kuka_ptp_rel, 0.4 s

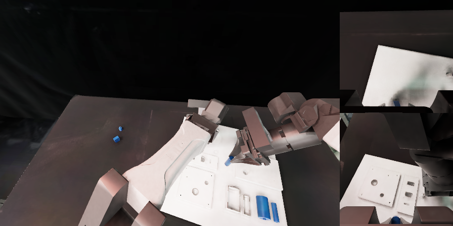R joints 4 110 96 -74 -45 -86, 364 -141 130, 0 71 -71, 100 1 1, 12. L joints -35 139 120 -39 -18 -27, 484 -47 28, 59 -3 -80, -6 -100 0, 38. Camera 192 55 550, 63 0 -78, 4 -100 2

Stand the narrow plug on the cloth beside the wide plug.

R: GRIP(0.0)
L: PTP_REL {A1 0.14, A2 0.20, A3 0.23, A4 -0.27, A5 0.48, A6 0.22}
L: GRIP(0.0)
